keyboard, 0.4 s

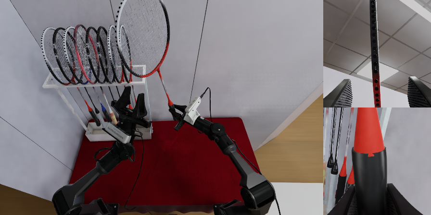R 43 650 506, -79 4 61, 59 -25 77, 23. L -93 388 362, 26 -86 43, 80 -6 -60, 49. Camera 1124, -1 78 62, 100 2 0

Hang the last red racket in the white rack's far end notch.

R> x23 L> d7 r35 w17 e1 l1 x10
